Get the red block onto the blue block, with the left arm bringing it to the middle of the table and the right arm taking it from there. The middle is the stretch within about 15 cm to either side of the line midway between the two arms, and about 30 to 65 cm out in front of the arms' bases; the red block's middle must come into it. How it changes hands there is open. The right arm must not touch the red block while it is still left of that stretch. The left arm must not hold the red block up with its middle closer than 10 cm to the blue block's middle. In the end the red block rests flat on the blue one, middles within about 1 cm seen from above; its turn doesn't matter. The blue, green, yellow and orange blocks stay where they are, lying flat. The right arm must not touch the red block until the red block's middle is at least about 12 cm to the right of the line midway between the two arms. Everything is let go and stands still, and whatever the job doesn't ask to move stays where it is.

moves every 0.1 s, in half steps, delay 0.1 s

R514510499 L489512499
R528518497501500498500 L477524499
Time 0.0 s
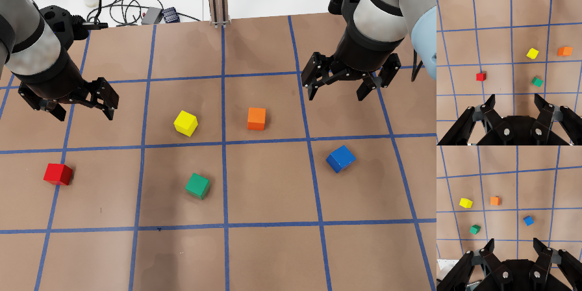C565 R548629331492600495600508500088 L431627323498600499600502500089

R554536493503498495500 L456544497500502500500
R574548490503498495500 L437560497
R598564488504498493500 L416582494502504500500
R616576486504498493500 L400600494501506498500
R630584482504498493500 L381618493501506498500
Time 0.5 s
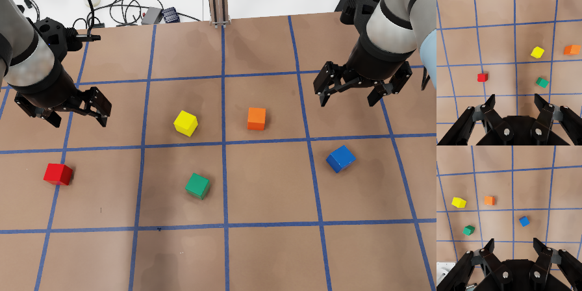C565 R556635330494600496600506501088 L423634323498600498600502499089

R637588480504498493500 L370632491501506498500
R641592479504498493500 L361640489
R643592479506498492500 L357646488502506500500
R633586481504498493500 L355650489
R623580482504498493500 L355652489501506498500
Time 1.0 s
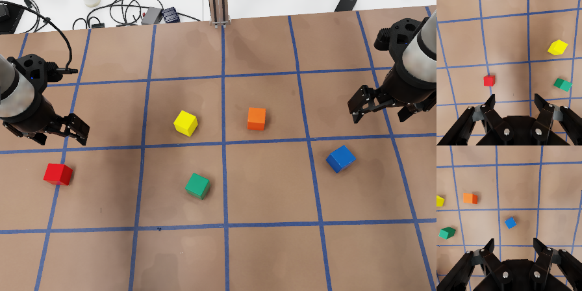C565 R576648328497600498600503502088 L404654322499600499600501496089

R599566486 L361646489
R580552489 L368642490
R553536491 L382628490501504498500
R533522494 L397616491
R517512496 L420594493
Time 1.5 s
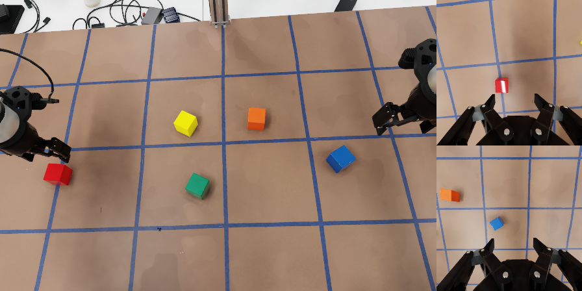C565 R591658326500600500600500503088 L382677320500600500600500494089

R510506498 L437574495
R504504499 L460550496
R502502500 L475530498
L487516499
L494508500
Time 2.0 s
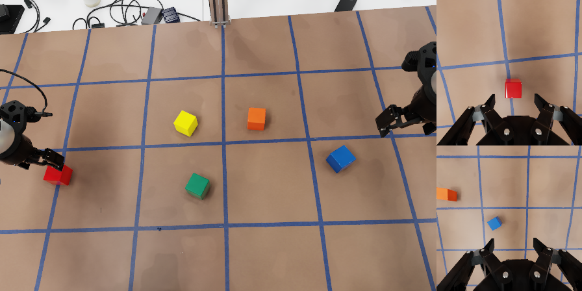C565 R592659325500600500600500503088 L375685319500600500600500493089

L498504500
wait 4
L500512500
L502524500500502500500
L502542500
L504556499500504500500
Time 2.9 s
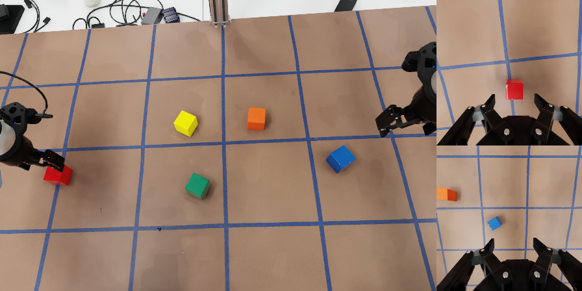C565 R592659325500600500600500503088 L374688319500600500600500493089

L504562499
L504562499
L502554500
L502548500
L502536500
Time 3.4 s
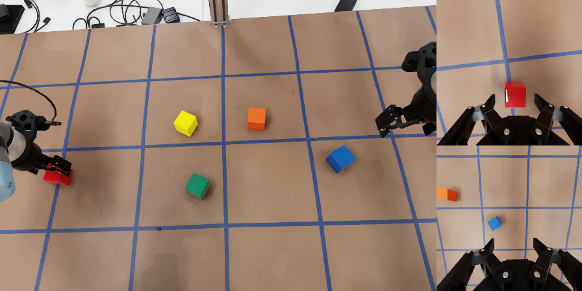C565 R592659325500600500600500503088 L375696319500600500600500491089

L502528500
L502518500
L502512500
L500506500500500500460
L500502502500500500460
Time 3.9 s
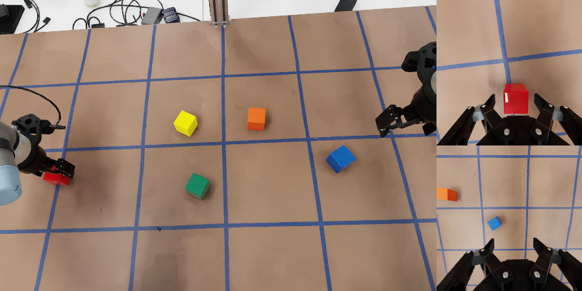C565 R592659325500600500600500503088 L375700319500600500600500491089

L500500502500500500460
hold
L500498502500500502460
L500498502500500502460
L500498500500500502460
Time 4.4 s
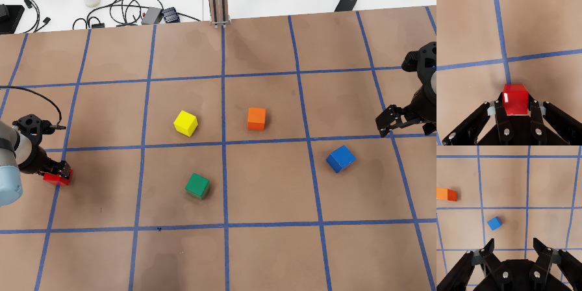C565 R592659325500600500600500503088 L375700319500600500600500491050

L500498500500500500460
L500498500500500500460
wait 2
L500482500
L500464500
L504432501
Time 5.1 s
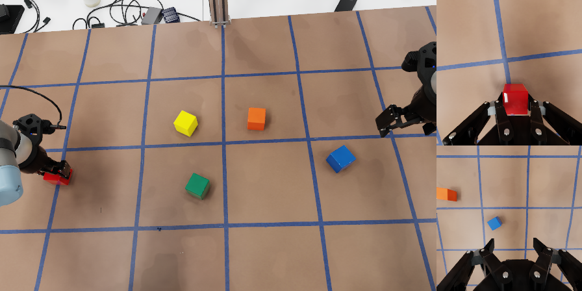C565 R592659325500600500600500503088 L375700319500600500600500491050

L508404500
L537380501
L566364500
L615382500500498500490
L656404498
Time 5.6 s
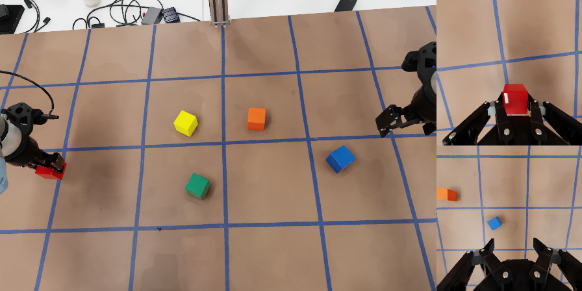C565 R592659325500600500600500503088 L379685319500600500600500491049

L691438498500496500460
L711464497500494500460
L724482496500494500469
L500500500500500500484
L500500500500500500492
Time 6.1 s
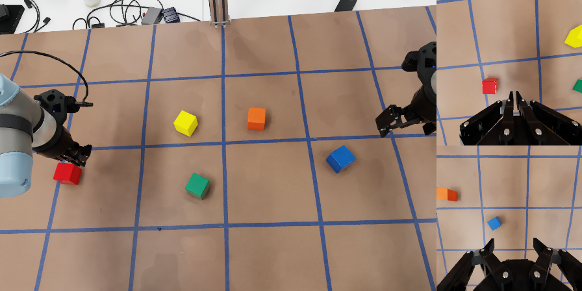C565 R592659325500600500600500503088 L405676320500600500600500493007

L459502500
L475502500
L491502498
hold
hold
